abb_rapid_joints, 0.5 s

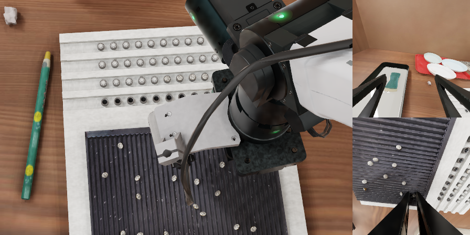R joints 33 93 52 -49 0 -72, 218 -111 39, 0 0 -100, 97 25 0, 15. L joints 5 2 1 -5 3 -5, 243 265 178, 100 5 -9, 6 -99 11, 95. Camera 4 8 730, 33 -7 -94, 1 -100 7
T_ROB_R: MoveAbsJ [32.6,93.0,52.1,-49.2,0.1,-72.2], vmax, fine, tool0;
T_ROB_R: g_MoveTo 14.7;
T_ROB_L: MoveAbsJ [4.7,1.7,1.4,-4.8,2.7,-5.4], vmax, fine, tool0;
T_ROB_L: g_MoveTo 95.4;

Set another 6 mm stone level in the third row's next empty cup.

T_ROB_R: MoveAbsJ [32.6,93.1,52.1,-49.4,0.0,-72.2], vmax, fine, tool0;
T_ROB_R: g_MoveTo 1.8;
